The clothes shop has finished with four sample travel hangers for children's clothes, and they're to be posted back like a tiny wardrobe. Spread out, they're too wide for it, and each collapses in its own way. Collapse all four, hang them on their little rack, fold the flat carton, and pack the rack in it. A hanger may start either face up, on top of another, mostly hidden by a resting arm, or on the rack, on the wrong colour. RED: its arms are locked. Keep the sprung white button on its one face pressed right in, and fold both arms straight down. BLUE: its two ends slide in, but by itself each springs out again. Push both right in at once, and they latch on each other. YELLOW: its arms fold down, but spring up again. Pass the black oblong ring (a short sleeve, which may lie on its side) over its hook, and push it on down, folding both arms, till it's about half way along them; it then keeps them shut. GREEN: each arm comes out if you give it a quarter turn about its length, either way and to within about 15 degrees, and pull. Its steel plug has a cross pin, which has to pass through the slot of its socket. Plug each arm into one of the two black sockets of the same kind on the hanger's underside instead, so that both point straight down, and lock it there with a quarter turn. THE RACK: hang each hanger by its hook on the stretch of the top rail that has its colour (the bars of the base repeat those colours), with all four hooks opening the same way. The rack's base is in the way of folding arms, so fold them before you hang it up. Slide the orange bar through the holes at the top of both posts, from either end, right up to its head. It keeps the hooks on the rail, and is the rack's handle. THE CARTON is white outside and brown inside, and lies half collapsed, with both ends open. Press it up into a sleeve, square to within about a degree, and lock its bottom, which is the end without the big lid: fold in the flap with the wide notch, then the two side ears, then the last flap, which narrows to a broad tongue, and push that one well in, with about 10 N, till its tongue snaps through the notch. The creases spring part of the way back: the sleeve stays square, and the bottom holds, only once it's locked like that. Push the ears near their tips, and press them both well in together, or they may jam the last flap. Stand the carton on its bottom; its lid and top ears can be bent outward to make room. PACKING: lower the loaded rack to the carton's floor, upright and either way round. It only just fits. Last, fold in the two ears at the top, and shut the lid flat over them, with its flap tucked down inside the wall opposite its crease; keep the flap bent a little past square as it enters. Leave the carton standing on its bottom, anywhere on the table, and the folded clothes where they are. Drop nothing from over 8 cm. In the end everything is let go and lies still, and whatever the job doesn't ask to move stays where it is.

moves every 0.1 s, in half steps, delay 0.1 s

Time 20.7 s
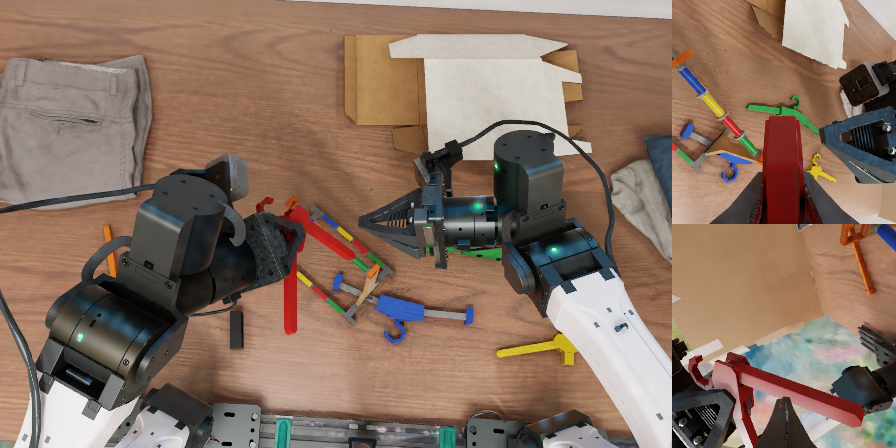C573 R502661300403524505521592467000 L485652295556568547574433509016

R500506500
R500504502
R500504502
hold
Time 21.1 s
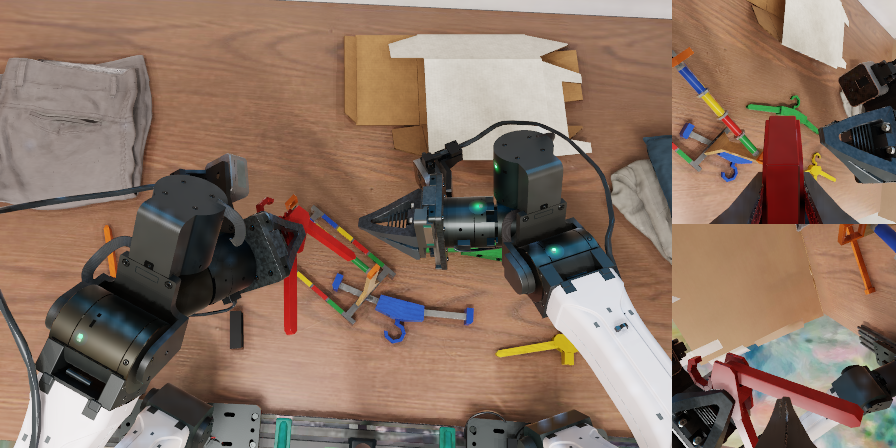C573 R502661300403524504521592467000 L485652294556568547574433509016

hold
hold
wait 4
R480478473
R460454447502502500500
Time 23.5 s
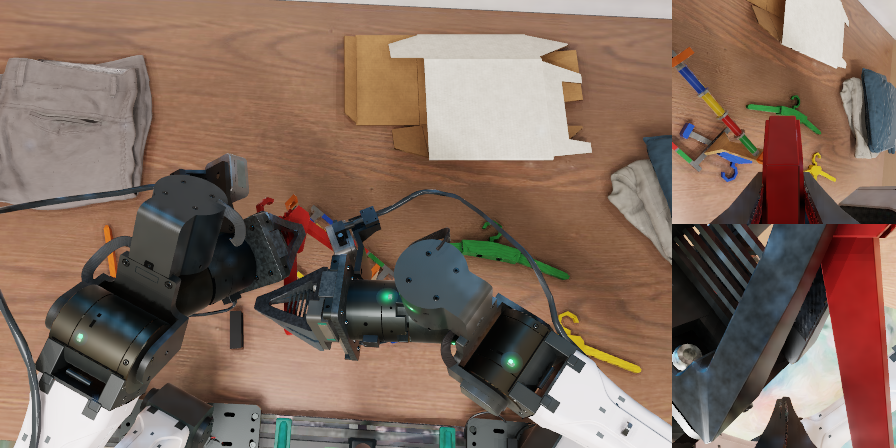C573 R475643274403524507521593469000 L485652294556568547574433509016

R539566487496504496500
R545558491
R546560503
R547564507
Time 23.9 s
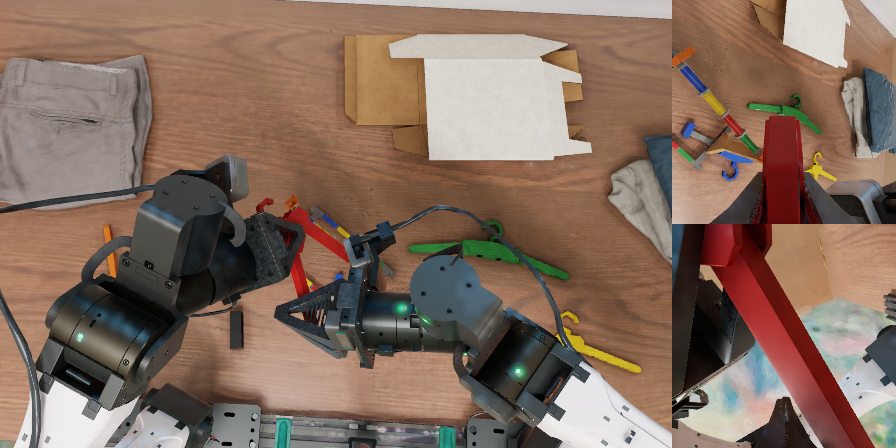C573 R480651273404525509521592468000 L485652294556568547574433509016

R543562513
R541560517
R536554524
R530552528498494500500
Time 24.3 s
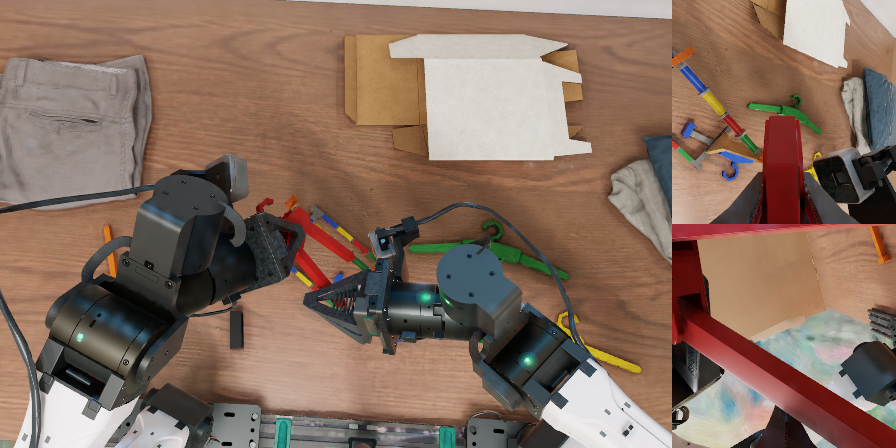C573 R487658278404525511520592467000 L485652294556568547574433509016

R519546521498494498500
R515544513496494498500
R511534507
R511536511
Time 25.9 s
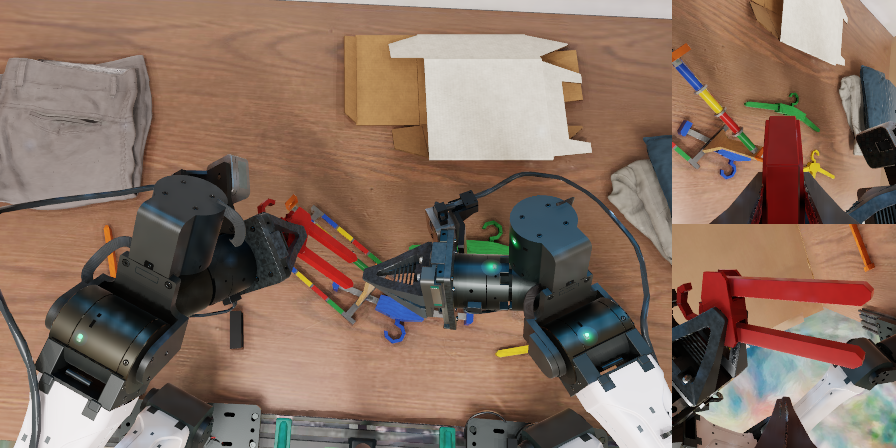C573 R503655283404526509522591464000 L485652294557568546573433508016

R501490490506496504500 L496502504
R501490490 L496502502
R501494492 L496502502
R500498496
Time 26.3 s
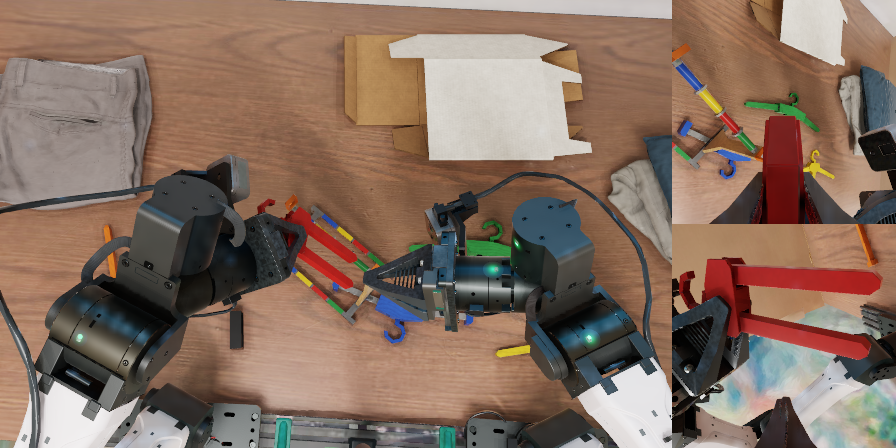C573 R503653282403525508521592466000 L485652294557568546573433508016

hold
R500506500
R500508500
R500508500
R500508500
R500508500
R500506500
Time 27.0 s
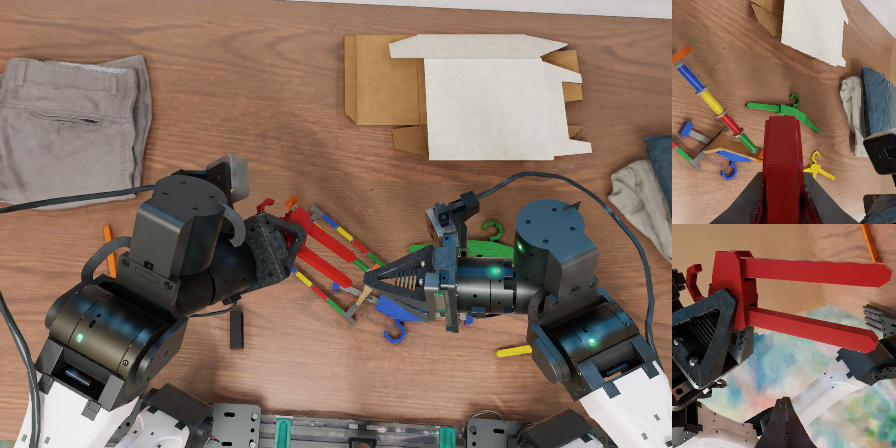C573 R503653282403524508520592468000 L485652294557568547574433509016

hold
hold
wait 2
L460516497507500520490
L420532496517498539490
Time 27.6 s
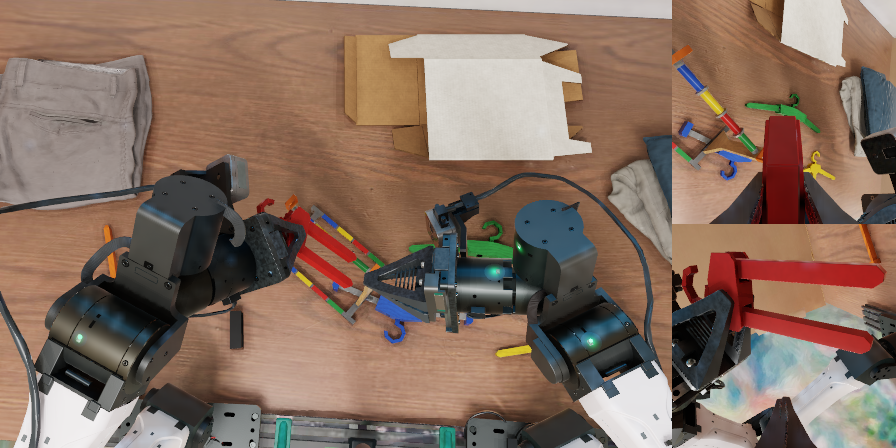C573 R503653282403524508521592467000 L485652294556568547574433509016

L390560506528498560490
L385578518537500572490
R506514502517492485540 L396594531538500582490
R512528503538484469540 L407596541538500586490
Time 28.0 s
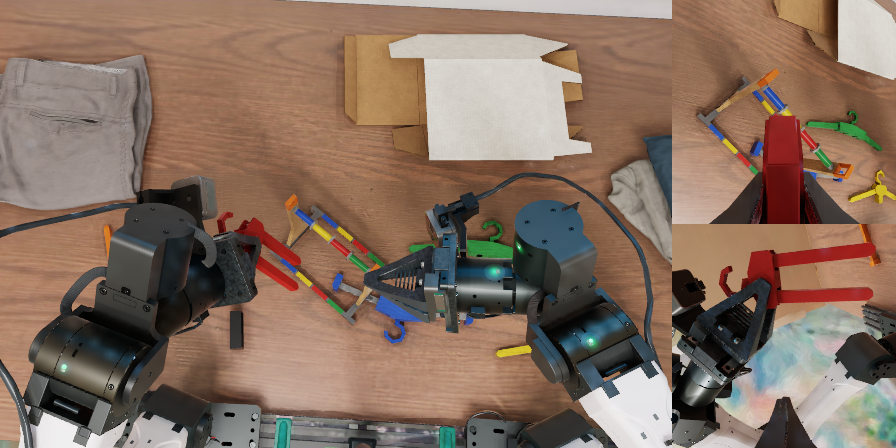C573 R503654281404526507522592466008 L470662294537573557588453504016

R515526511561476462525 L422580535534498582490
R515510521584472462500 L436564525529496578490
R518512525591470460500 L455530515520496557490
R518518525591468456500 L465510510512494535490
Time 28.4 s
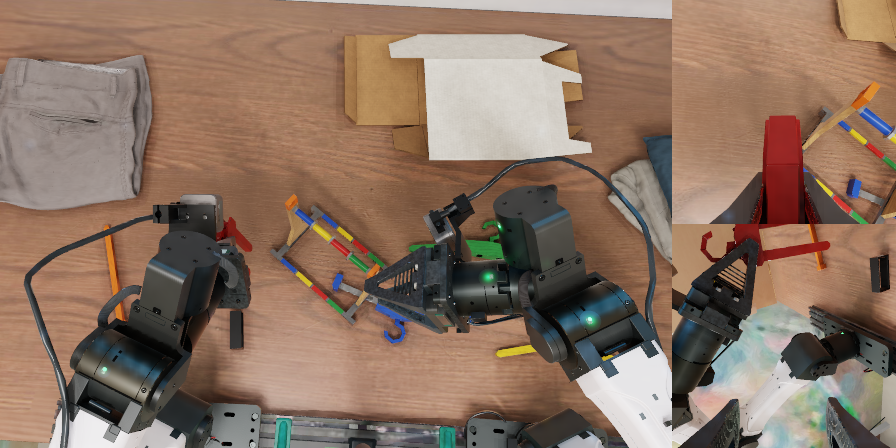C573 R506662280410544502543589485041 L460676299511571570599488497016

R520524527589468452500 L477496510507494520490
R518526525587468450500 L486498505503496512490
R520528523583468450500 L492500503503498508490
R522528523581470448500 L496500502
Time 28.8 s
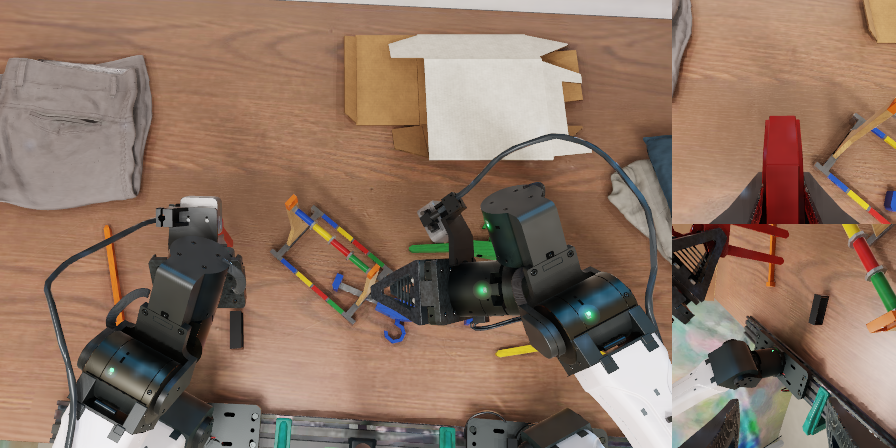C573 R509668281421561508561575525041 L457676300502569572600498500016

R526528522578472446500
R529528520576472447500
R531530520572474447500
R533536520571476447500
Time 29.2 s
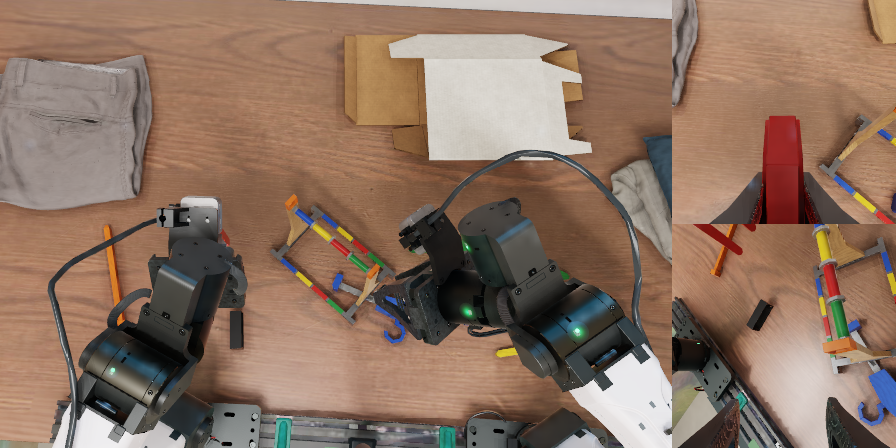C573 R511673283435574520568544558041 L457676300500568573600500500016

R529532520563480452500
R529526518555484456500
R523514516538492469500
R519504513523498480500
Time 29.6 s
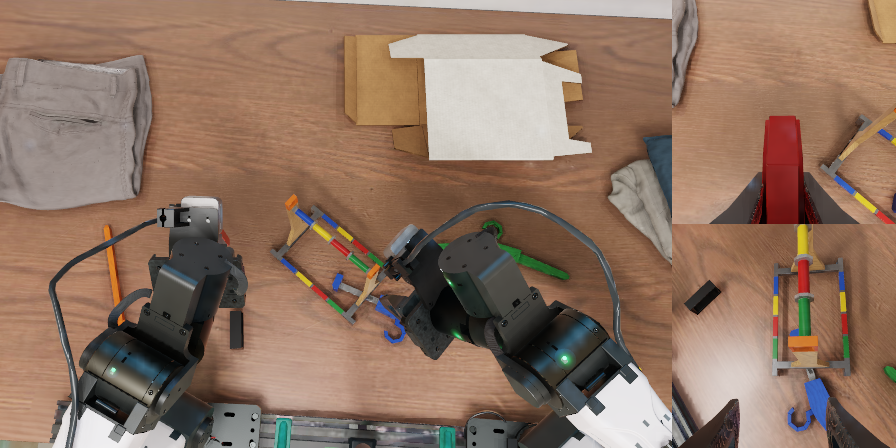C573 R514678284448578534565511575041 L457676300500568573600500500016

R513498511513500489500
R508496505510500495500
R506494504508500495500
R506494502506502498500
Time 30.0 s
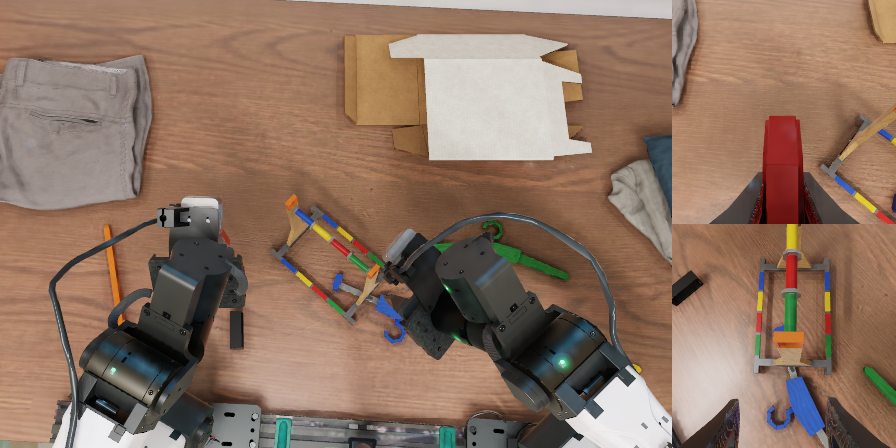C573 R515679285451579538565503576041 L457676300500568573600500500016

R504494502
R502496500
hold
hold
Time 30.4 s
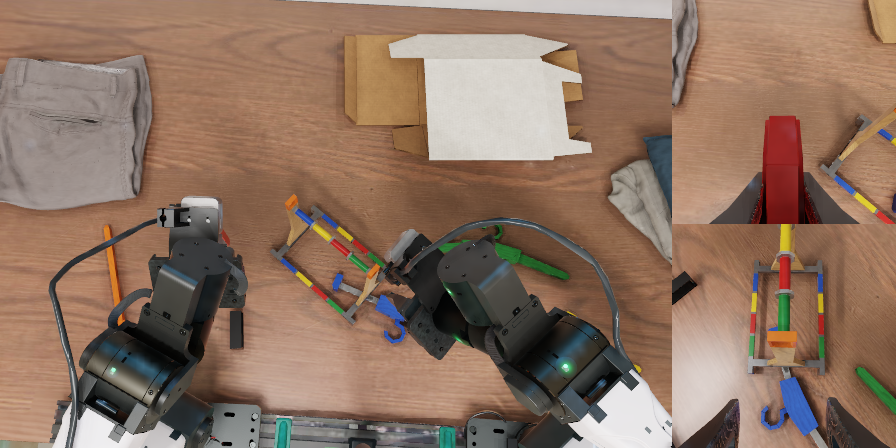C573 R515678285452578540565501576041 L457676300500568573600500500016

hold
hold
R487518509
R475536518
R471552522498504498500
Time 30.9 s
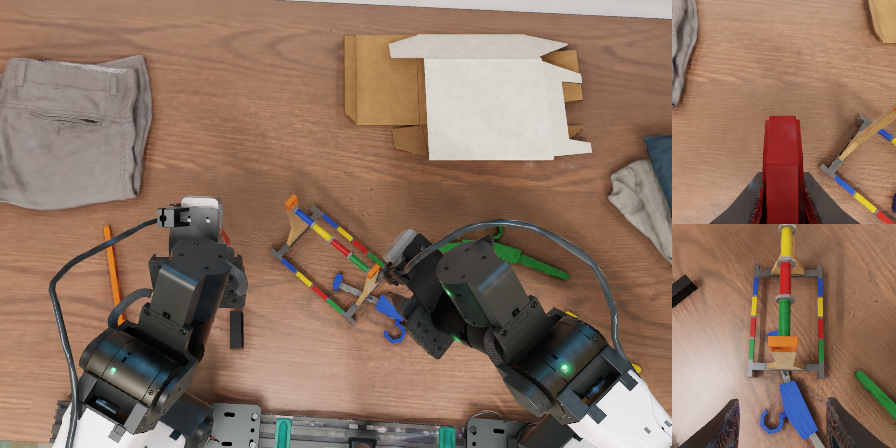C573 R514678286451577541565500576041 L457676300500568573600500500016

R477560520494504494500
R487544513494506496500
R489536513494506498500
R489532513496504498500
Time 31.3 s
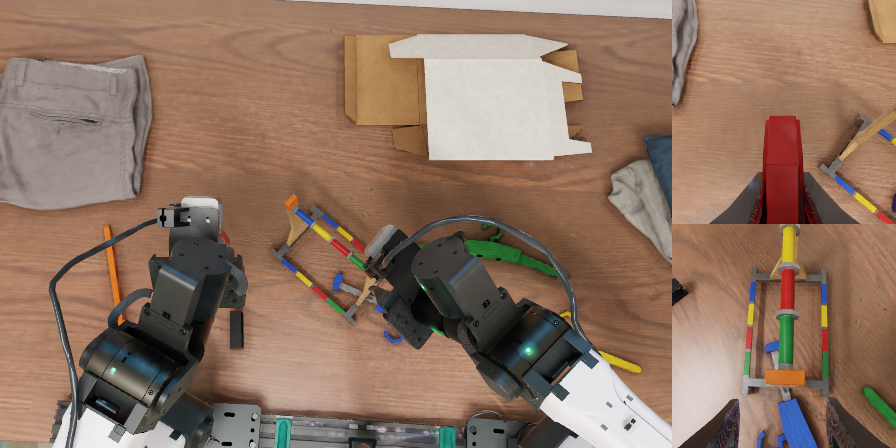C573 R510685289452577541565499576041 L457676300500568573600500500016

R489534513496504498500
R494528506494504498500
R494526504494504498500
R492524507
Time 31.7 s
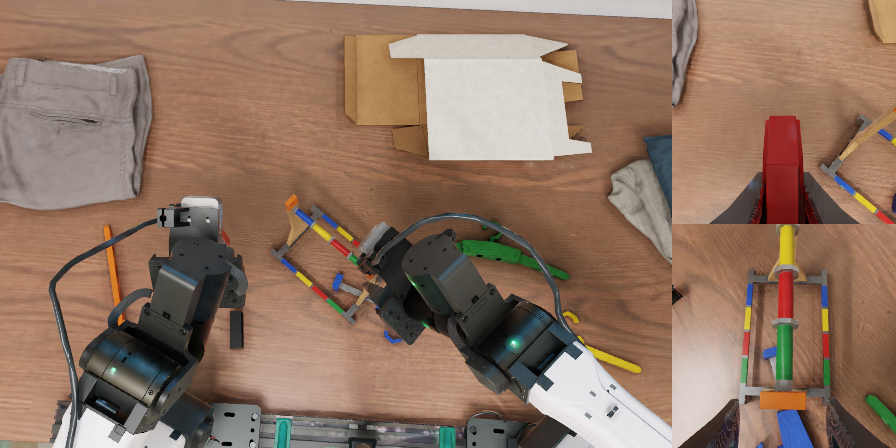C573 R509687291452577542565499576041 L457676300500568573600500500016

R493528509
R493528509
R494526506
R496522504
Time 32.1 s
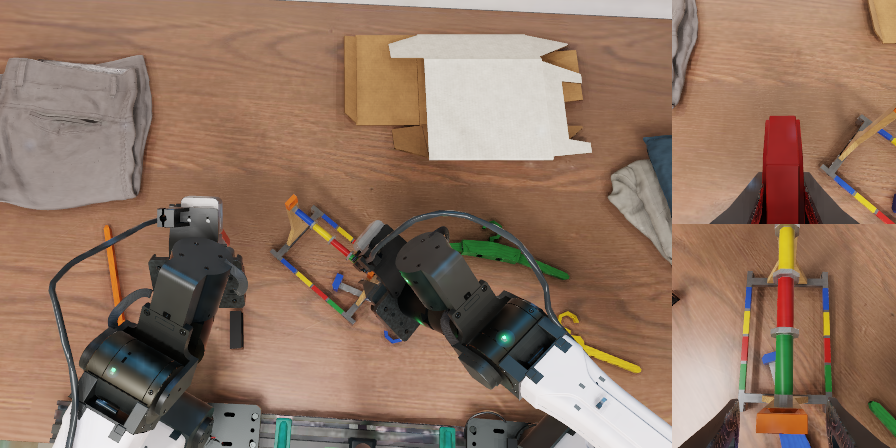C573 R507689292452577542565500576041 L457676300500568573600500500016

R498518502
R500516500
R500516500
R500514500
R498514502
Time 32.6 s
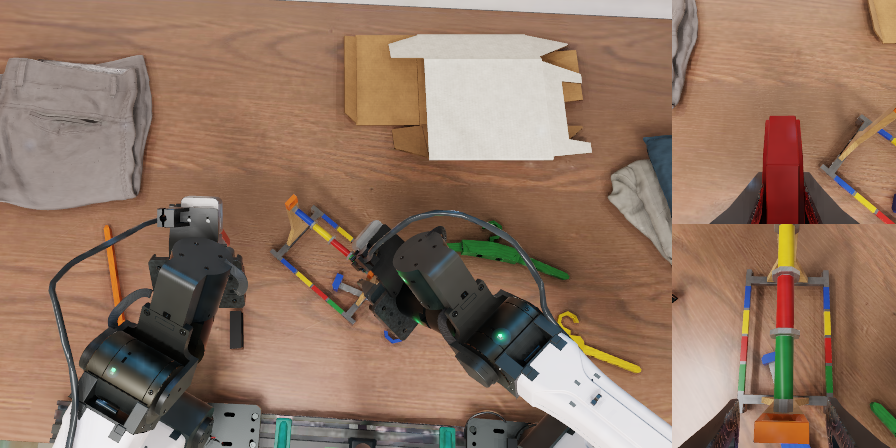C573 R507690292452578541565500576041 L457676300500568573600500500016

R500512502
R500508500
hold
hold
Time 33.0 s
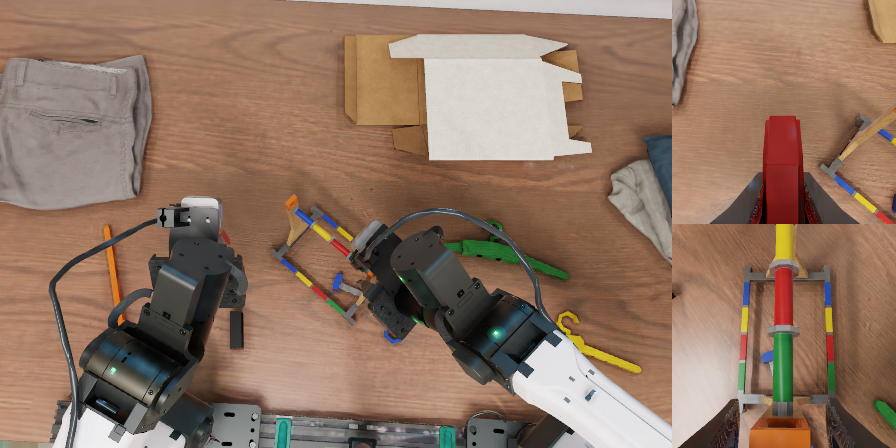C573 R507692292453578541566501575041 L457676300500568573600500500016

hold
R500500500500498500460
R500500500500498500460
R500500500502500500483
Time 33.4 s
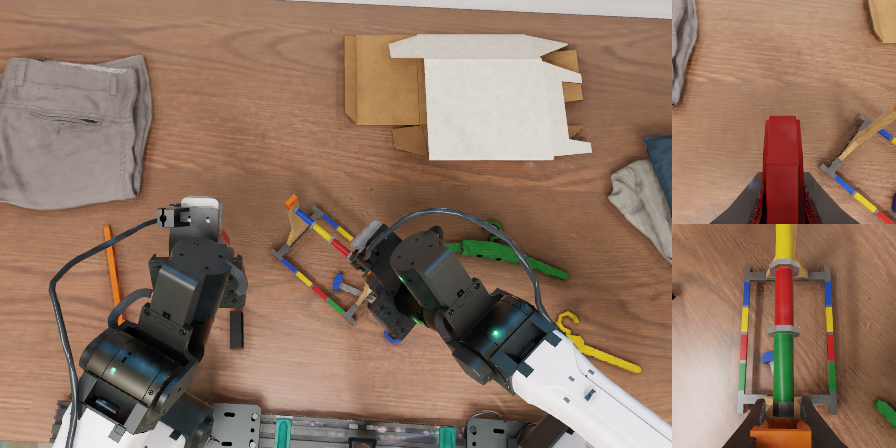C573 R507692292453578541566501575018 L457676300500568573600500500016

R500498500502500500482
R500500500500498500482
R500488500
R500476500
R500464502
R498454504
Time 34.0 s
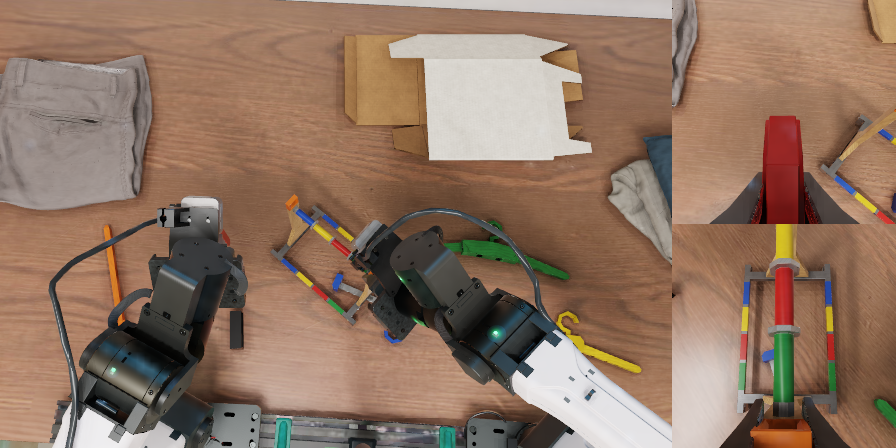C573 R507692292454579540566501575019 L457676300500568573600500500016

R496444506
R495438508506500506490
R486440529509494507490
R479442548511490509490
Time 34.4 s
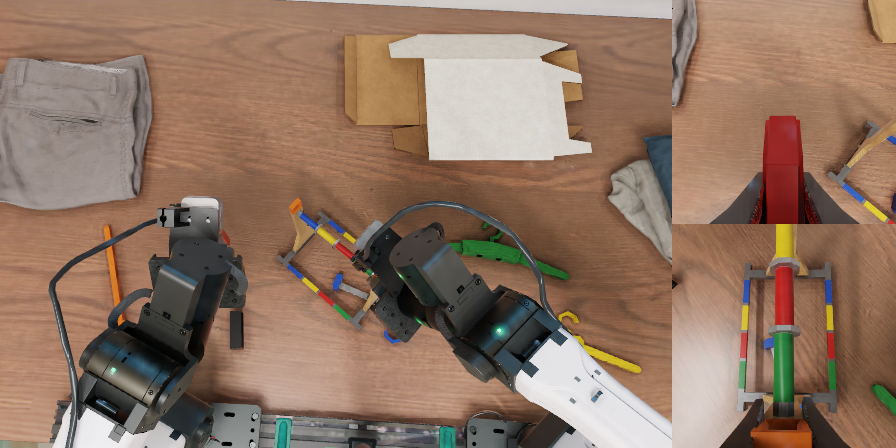C573 R508690291457582537566501575019 L457676300500568573600500500016

R467444566511478511490
R461446579511470511490
R452448586511462513490
R446448586511456513490
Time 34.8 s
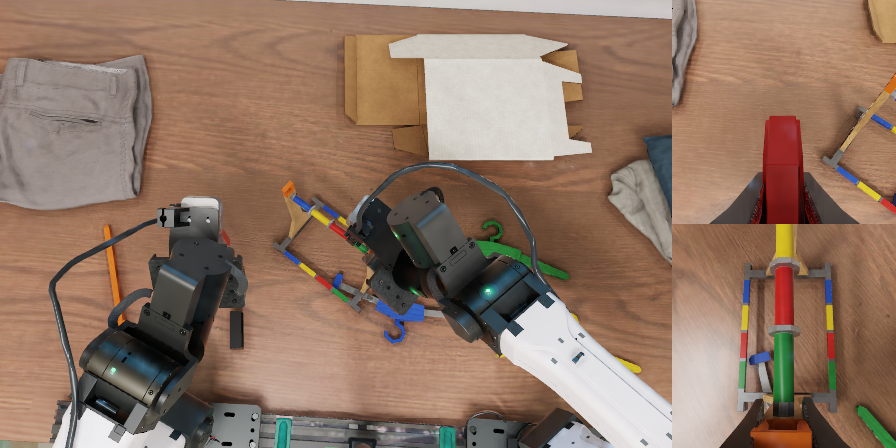C573 R506690300455583534561501579019 L457676300500568573600500500016

R454450561511464513490
R452450559509460515490
R448450564507458516490
R452450557509464515490
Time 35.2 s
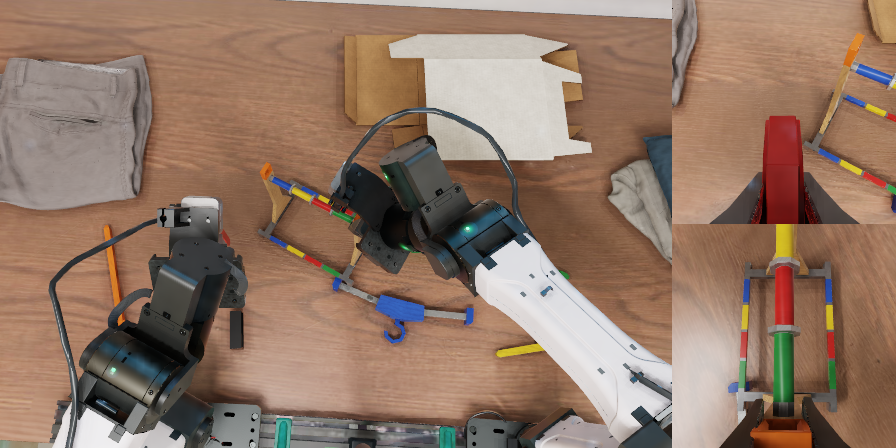C573 R501690311451583526549502587019 L457676300500568573600500500016

R446452554509462515490
R438452554507458516490
R443454548507464518490
R439456548509462517490
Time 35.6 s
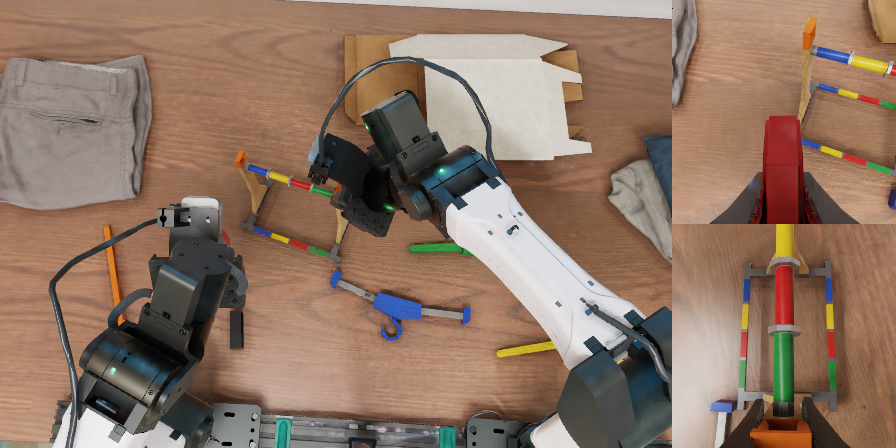C573 R494690320447583517534503594019 L457676300500568573600500500016

R435454547507458516490
R443456540507466518490
R442462538507466520490
R448462534505466518490
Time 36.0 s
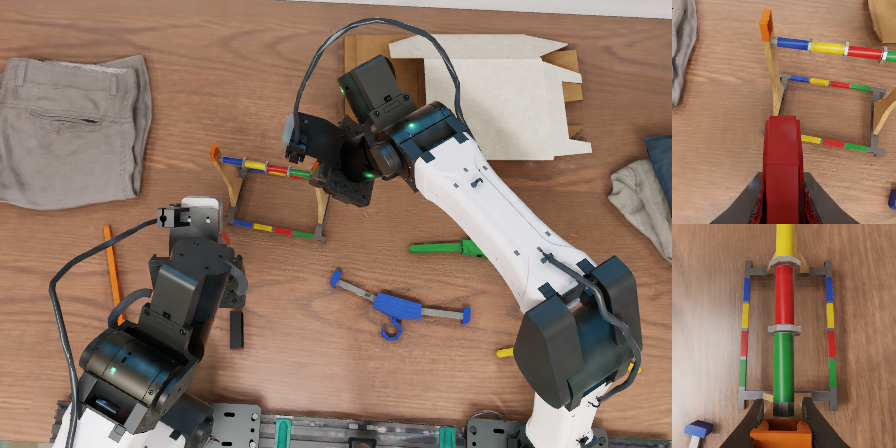C573 R487690327445583509520503598019 L457676300500568573600500500016

R448464534505468518490
R458474527505472518490
R467480520505478518490
R473480516503482516490
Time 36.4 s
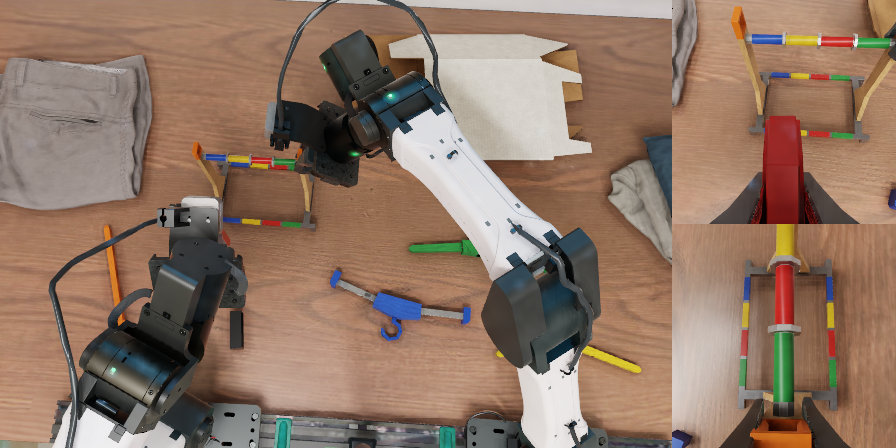C573 R482691332443582502508502600019 L457676300500568573600500500016

R480484507501488514490
R486488503501492514490
R490494501499494512490
R492500499497494512490
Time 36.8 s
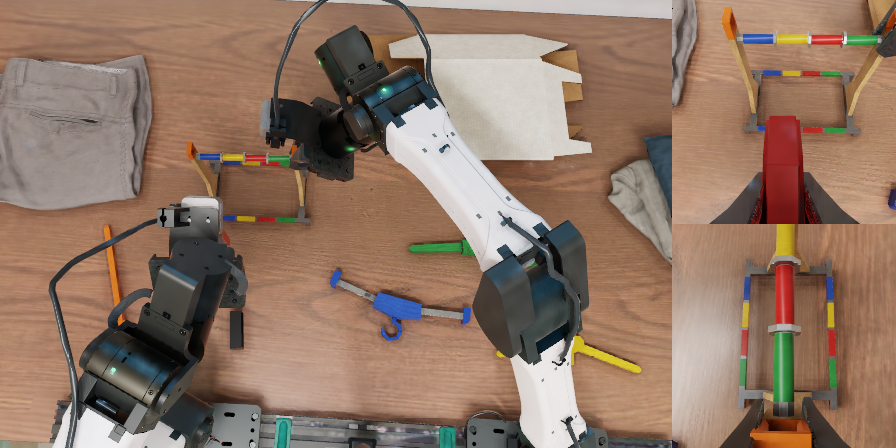C573 R480692333442581502504501600019 L457676300500568573600500500016

R494502496497494510490
R496508496497494510490
R498506496497494508490
R500506494496496506490
